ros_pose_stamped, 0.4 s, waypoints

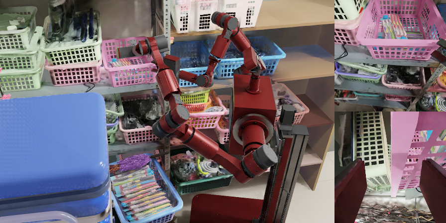R 509 -201 1127, 91 -42 0, 0 0 -100, 42. L 575 1 1291, 36 -80 -48, -91 -42 1, 90. Camera 191 1491 2012, 12 -82 -56, -99 -14 0
right_pose: {position: {x: 0.5086, y: -0.2007, z: 1.1269}, orientation: {x: -0.380, y: 0.595, z: -0.597, w: 0.381}}
right_gripper: {position: 0.0420}
left_pose: {position: {x: 0.5745, y: 0.0006, z: 1.2914}, orientation: {x: 0.725, y: -0.462, z: 0.428, w: 0.279}}
left_gripper: {position: 0.0900}

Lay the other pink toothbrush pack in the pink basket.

right_pose: {position: {x: 0.4814, y: -0.1745, z: 1.1256}, orientation: {x: -0.386, y: 0.593, z: -0.596, w: 0.380}}
right_gripper: {position: 0.0422}
left_pose: {position: {x: 0.5747, y: 0.0006, z: 1.2913}, orientation: {x: 0.725, y: -0.462, z: 0.428, w: 0.278}}
left_gripper: {position: 0.0905}
